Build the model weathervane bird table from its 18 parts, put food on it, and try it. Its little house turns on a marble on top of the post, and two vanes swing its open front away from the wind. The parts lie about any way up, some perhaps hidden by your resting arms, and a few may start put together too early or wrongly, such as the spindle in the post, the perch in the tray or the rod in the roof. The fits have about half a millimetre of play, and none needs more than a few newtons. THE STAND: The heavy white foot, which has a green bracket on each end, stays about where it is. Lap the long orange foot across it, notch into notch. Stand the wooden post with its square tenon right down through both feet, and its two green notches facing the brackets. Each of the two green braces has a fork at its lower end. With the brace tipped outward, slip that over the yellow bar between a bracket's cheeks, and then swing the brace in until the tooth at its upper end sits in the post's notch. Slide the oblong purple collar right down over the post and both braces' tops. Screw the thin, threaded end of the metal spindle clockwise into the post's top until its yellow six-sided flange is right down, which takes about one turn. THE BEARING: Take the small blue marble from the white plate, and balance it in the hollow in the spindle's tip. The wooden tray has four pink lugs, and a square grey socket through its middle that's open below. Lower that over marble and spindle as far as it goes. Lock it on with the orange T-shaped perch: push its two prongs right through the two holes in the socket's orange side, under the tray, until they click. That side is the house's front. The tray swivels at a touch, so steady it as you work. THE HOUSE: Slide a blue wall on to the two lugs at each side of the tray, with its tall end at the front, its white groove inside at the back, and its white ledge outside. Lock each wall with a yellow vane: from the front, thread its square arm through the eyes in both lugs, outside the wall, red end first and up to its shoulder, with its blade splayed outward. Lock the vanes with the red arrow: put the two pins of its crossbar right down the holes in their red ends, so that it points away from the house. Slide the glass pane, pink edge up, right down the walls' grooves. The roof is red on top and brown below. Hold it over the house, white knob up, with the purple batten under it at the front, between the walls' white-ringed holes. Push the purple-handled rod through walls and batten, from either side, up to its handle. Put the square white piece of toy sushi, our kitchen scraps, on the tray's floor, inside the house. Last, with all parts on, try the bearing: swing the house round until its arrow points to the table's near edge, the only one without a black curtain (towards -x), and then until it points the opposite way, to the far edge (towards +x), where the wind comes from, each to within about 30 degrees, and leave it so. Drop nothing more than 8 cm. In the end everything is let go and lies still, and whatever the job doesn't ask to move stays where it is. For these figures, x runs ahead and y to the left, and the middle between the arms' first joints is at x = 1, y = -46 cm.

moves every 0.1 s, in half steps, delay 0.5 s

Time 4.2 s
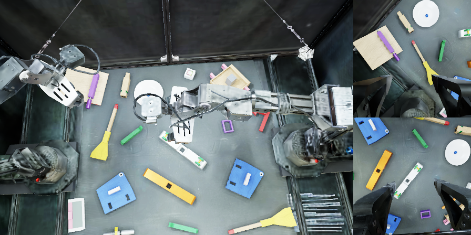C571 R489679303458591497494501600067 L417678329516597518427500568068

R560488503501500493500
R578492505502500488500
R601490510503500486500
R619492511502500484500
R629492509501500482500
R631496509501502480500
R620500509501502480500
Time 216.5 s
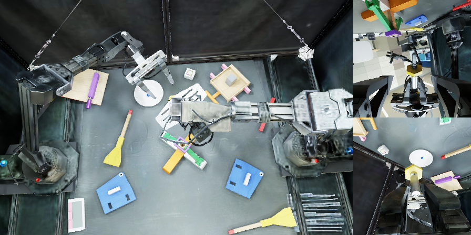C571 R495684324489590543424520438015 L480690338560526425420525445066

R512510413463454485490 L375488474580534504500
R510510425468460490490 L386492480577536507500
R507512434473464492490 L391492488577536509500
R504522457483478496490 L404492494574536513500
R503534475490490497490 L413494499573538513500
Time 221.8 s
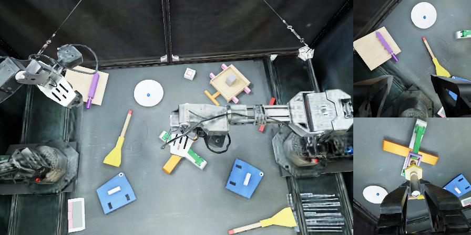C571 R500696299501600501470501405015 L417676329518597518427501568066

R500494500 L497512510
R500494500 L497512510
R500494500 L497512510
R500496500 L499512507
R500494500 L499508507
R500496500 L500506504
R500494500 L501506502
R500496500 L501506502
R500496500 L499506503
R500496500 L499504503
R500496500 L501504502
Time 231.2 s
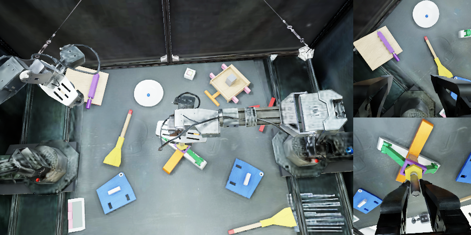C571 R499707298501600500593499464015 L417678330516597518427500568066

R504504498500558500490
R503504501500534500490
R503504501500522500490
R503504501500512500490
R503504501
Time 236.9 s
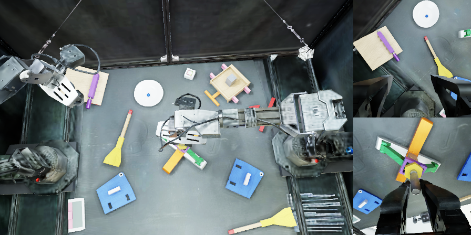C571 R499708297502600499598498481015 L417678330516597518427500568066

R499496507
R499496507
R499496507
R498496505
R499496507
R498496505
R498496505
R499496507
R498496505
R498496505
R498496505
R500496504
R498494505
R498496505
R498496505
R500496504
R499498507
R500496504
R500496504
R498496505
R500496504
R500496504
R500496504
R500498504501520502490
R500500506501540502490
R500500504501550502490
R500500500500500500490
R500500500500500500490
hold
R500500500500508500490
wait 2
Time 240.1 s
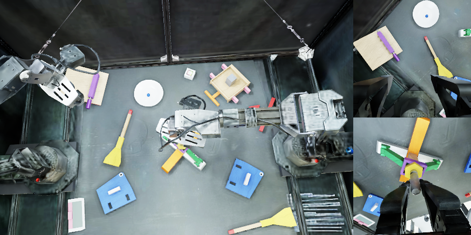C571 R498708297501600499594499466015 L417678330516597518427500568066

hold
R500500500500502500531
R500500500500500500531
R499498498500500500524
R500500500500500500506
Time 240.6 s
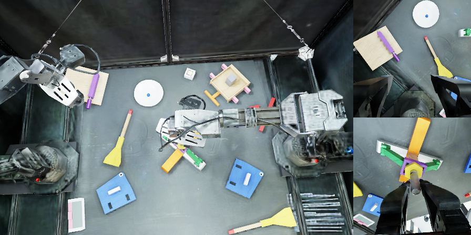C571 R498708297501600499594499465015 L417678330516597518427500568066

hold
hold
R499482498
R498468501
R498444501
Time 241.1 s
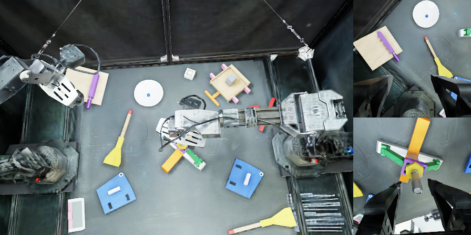C571 R498708297501600499593499464045 L417678330516597518427500568066

R500426500
R516430528498520505500
R534440557496540510500
R517476595493560516500
R497512614492568516500
R473540617491568515500
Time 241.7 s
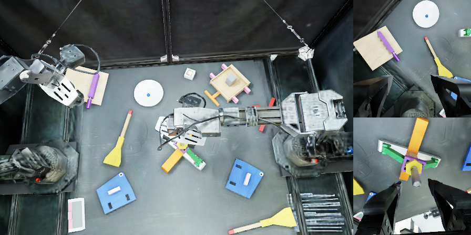C571 R498701297502600499593498464045 L417678330516597518427500568066

R461550611492566512500
R452560604490562508500
R446562606491560510500
R438558601492554512500
R433560601492552512500
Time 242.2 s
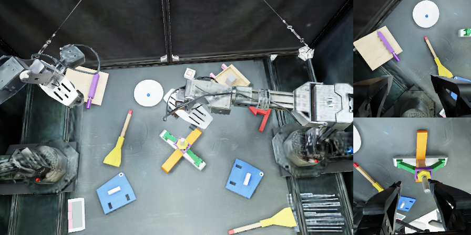C571 R499697317490599497570505428045 L417678330516597518427500568066

R428556588491544510500
R427552575493538509500
R430546561495528509500
R434540549496522506500
R445536535496516506500
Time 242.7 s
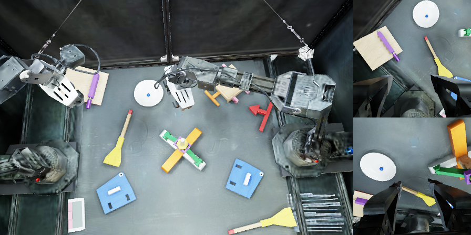C571 R488711341482598498530504405045 L417678330516597518427500568066

R457532526497512503500
R469526515499508503500
R480524504
R488516503
R493510499
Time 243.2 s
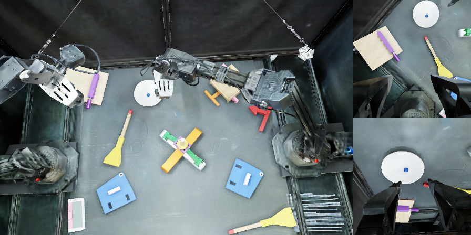C571 R474723355477597499507501400045 L417678330516597518427500568066

R495500498
R495496498
R497498497
R497496497
R497496497
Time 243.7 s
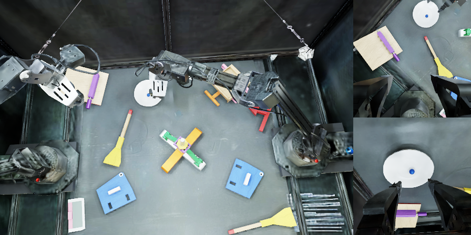C571 R470729357477597500504500400045 L417678330516597518427500568066

R497494497
R497494497
R497494497
R497494497
R497494497
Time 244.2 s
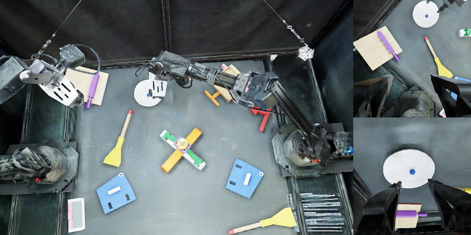C571 R470729357476597500503501400045 L417678330516597518427500568066

R497494499
R497494499
R497494497
R497496499
R497496499
hold
R499496498
R499496498
R498496496
R499496498
hold
R499496498
R499496498
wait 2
R491512499
R482526499501498502500
R472546496
R468556496500496500500
R474554494
R480550493
R484540493
R487532495
R490522497
R494518496
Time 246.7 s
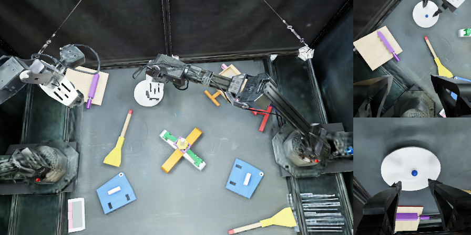C571 R466737357475597500504501400045 L417678330516597518427500568066

R497512497
R498510496
R498506494
R498506496
R498508494
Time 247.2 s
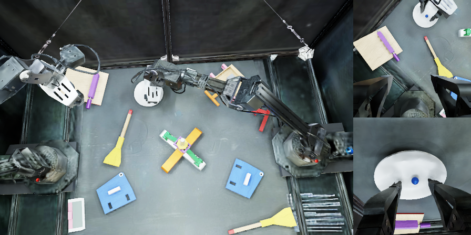C571 R464742357475597500504501400045 L417678330516597518427500568066

R498508494
R498506496
R498506496
R498508496
R500508494
R498506494
R498508494
R498506494
R498506496
R498506494
R498506494
R498506494
R498506496
R498506494
R498506496
R498506494
R498506494
R498506494
R498506496
R498506494
R498508494499496498480
R496512491497496499480
R498512490499496498488
R499510492
R499512492499498498473
R499512492499496498474
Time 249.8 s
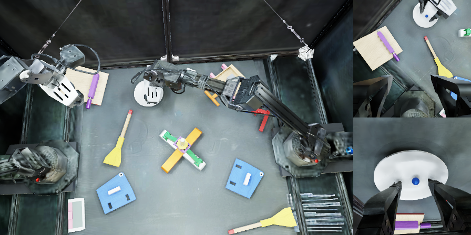C571 R463743357475597500504501400037 L417678330516597518427500568066

R501510491499496498487
R501510491499498498488
R501510491499498498488
R499510492
R501512491
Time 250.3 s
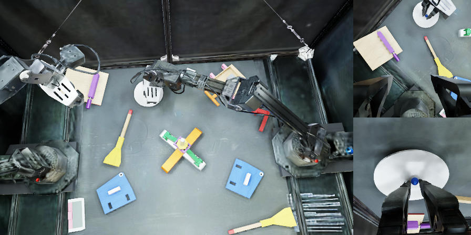C571 R463743357475597500504501400012 L417678330516597518427500568066

R501510491
R501510491
R500510494
R501510493
R501510491
R501510491
R501510491
R501510491
R500510494
R501510491
R501510493
R501510491
R501510491
R501510491
R501508491
R501510491
R501510491
R501510491
R501510491
R501510493
R501510493
R499508492
R501510491
R501494491
R499474492
R504450488499492498490
R505424487500488500490
R519398468502468499490
R530376451504450500490
R541370431504436500490
R550378417504428498490
R557386412502424499490
R560390410502422499490
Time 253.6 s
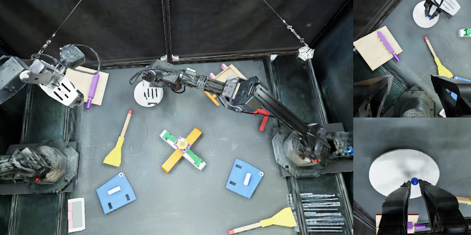C571 R465737353480598496514499401012 L417678330516597518427500568066

R562400409500420500490
R564406409500420500490
R565414411498420501490
R562418409496420502490
R561432412494422502490
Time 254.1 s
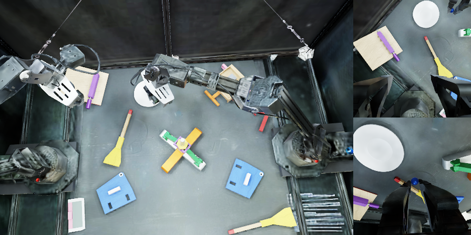C571 R475714336487598487566499424012 L417678330516597518427500568066

R561442417494426502490
R555452423493432503490
R552460431493438503490
R544470445493448503490
R539476452495454504490
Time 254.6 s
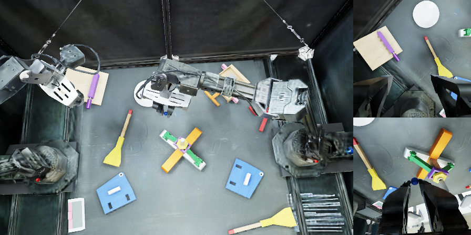C571 R488697315499598479598497479012 L417678330516597518427500568066

R526500470496472502490
R514520486498488501490
R506524498
R503514501
R502504504
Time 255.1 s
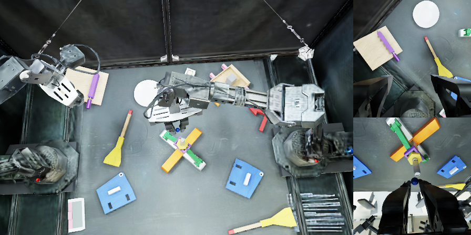C571 R497691300508596475597499526012 L417678330516597518427500568066

R503496501
R502492504
R503492503
R503492503
R502492504
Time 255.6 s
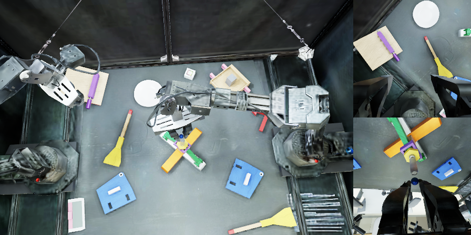C571 R499695298510596474595498531012 L417678330516597518427500568066

R502492504
R502492504
R503492501
R502492504
R502492504
R502492504
R502492504
R502492504
R503494501
R501496502
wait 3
R501502502499498503490
R501506502
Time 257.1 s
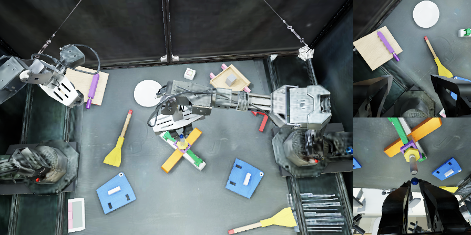C571 R499695298510596474595499531012 L417678330516597518427500568066

R501508502499498503490
R503508501
R503504501
R501502502499500503490
hold
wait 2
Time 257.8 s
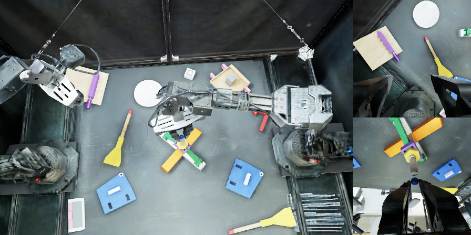C571 R499696298509596474594500533012 L417678330516597518427500568066

hold
hold
R501502502
R501502502
R501504502
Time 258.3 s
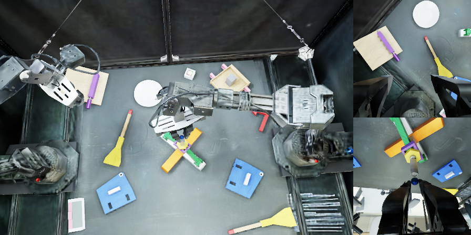C571 R499696298508596474594501534012 L417678330516597518427500568066

R499506503
R501508502
R501508502
R499506503
R499506503
R501506502
R501506502
R501506502
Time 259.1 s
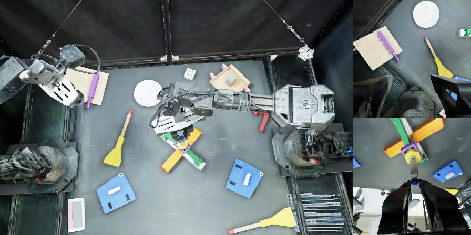C571 R500697297508596474594501534012 L417678330516597518427500568066

R499506503
R501506502
R501508502
R501508502
R501508502
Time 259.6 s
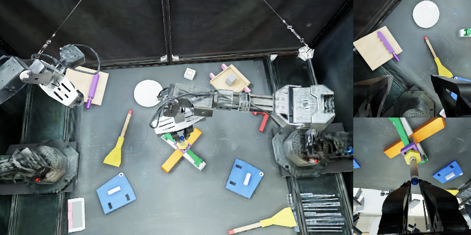C571 R500698297508596474594501534012 L417678330516597518427500568066

R499504503
R499502503
R501504502
R501504502
R499504503
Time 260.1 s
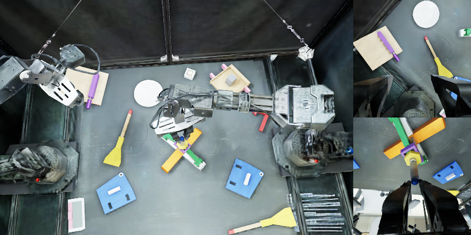C571 R500699297508596474594501534012 L417678330516597518427500568066

hold
hold
R499502503
R500504504
R499502503
R501502502
R501504502
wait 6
R500500500
hold
hold
hold
R500500500500500500507
hold
hold
hold
hold
R500500500500500500514
hold
R499500498500500500495
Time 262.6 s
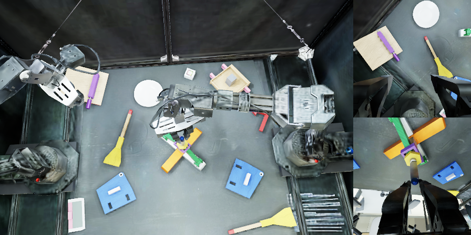C571 R500699298508596474594502534012 L417678330516597518427500568066

R501500497500500500488
R501500497500500500492
R499498498
hold
hold
hold
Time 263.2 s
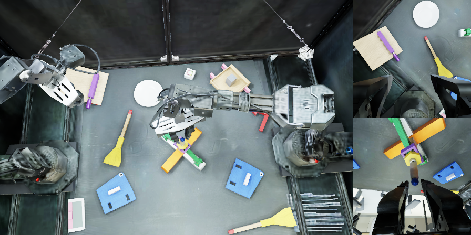C571 R500699298508596474594502534014 L417678330516597518427500568066

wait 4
R500500500500500500507
R500500500500500500507
R500500500500500500505
hold
hold
hold
R502500499500500500509
R500500500500500500509
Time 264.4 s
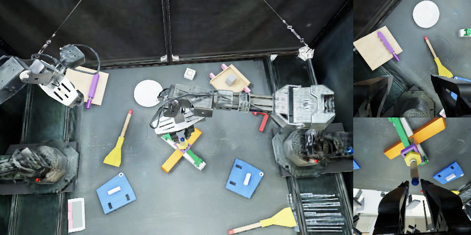C571 R499699298508596474594502534020 L417678330516597518427500568066

R501500497500500500506
hold
hold
hold
hold
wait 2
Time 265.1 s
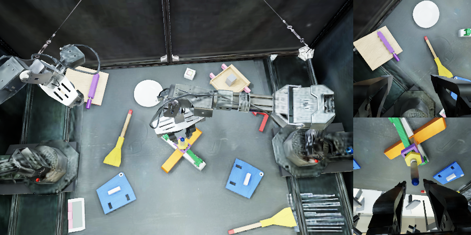C571 R499699298507596474594502534029 L417678330516597518427500568066

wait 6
R501484502
R500468500
R503448507502504499528
R504434516503510501528
R527450549512528497516
R547470582519546494500
R564492608522558491500
R574508617524562490500
R576522616526560489500
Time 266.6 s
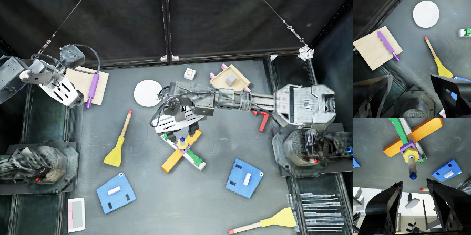C571 R501693298508596474595500532055 L417678330516597518427500568066

R576530616526560489500
R575540614525558487500
R575544614526556489500
R572550611526552489500
R573556608524550490500
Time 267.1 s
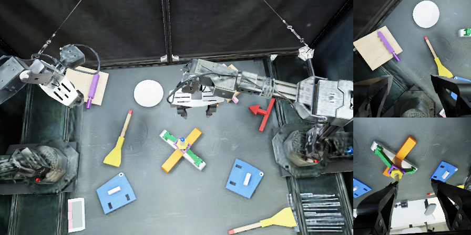C571 R514690319506599488599493490057 L417678330516597518427500568066

R571560603521546489500
R566560598520544490500
R557560585518538491500
R553560576516532491500
R543560562511524491500
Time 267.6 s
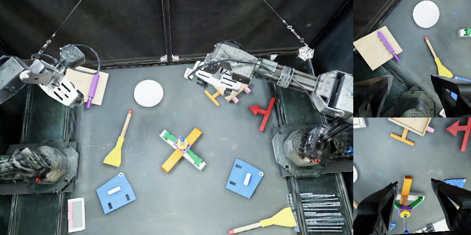C571 R530698344511599505586493449057 L417678330516597518427500568066

R539560553510520492500
R530558535503512492500
R522558521500506494500
R513548512498504494500
R509540507498502494500
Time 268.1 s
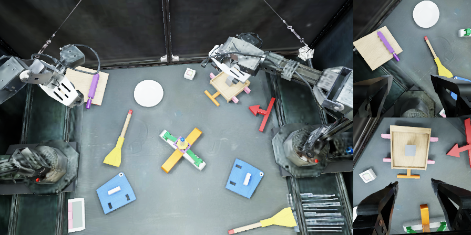C571 R543708361516597516568500427057 L417678330516597518427500568066

R506528504498502494500
R507524501498502494500
R507520501498502494500
R505520502498502494500
R505518502498502494500
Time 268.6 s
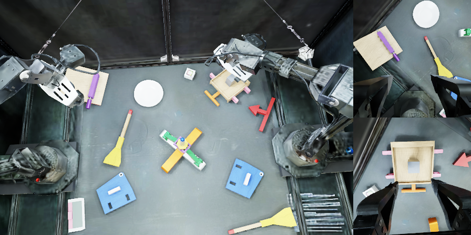C571 R546715366518597517564502423057 L417678330516597518427500568066

R505518502498502494500
R505518502497500493500
R505518502497500493500
R505518502498500494500
R503516503
R503516503
R505518502498502494500
R505518502498500494500
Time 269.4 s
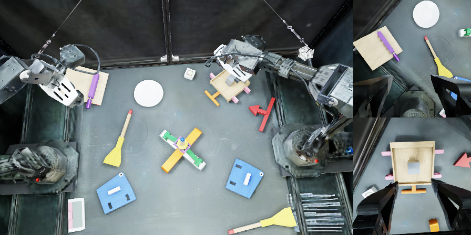C571 R546716366518597517564502423057 L417678330516597518427500568066

R505516502498502494500
R505518502498500494500
R505516502498500494500
R505516502
R504516500
R505518502498500494500
R503516503
R505516502498500494500
R504516500
R505516502498502494500
R504518500498500494500
R504516500
R506532504498502494500
R509546505498502494500
R515564509495502493500
R519572509495502493500
R520570511497502493500
R519566509497502493500
R515554505498502494500
R514548503496500495500
R512538502
